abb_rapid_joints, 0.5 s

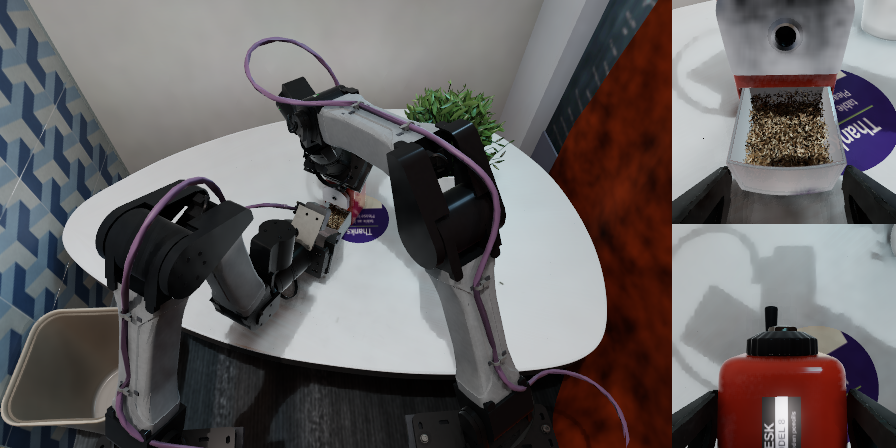R joints 28 125 104 -55 25 58, 455 -66 108, 40 -26 -88, -54 -84 0, 64. L joints -33 121 32 67 1 1, 375 -13 33, 77 -52 -37, -56 -83 0, 57. Camera -107 -19 718, 59 -3 -81, -6 -100 -1
T_ROB_R: MoveAbsJ [28.0,124.6,104.1,-54.7,24.9,57.9], vmax, fine, tool0;
T_ROB_R: g_MoveTo 63.7;
T_ROB_L: MoveAbsJ [-32.6,120.5,32.3,66.7,1.1,0.7], vmax, fine, tool0;
T_ROB_L: g_MoveTo 56.8;

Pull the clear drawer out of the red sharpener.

T_ROB_R: MoveAbsJ [28.1,124.6,103.8,-55.0,24.5,57.9], vmax, fine, tool0;
T_ROB_R: g_MoveTo 58.2;
T_ROB_L: MoveAbsJ [-32.5,119.6,31.2,66.8,1.3,0.7], vmax, fine, tool0;
T_ROB_L: g_MoveTo 54.9;
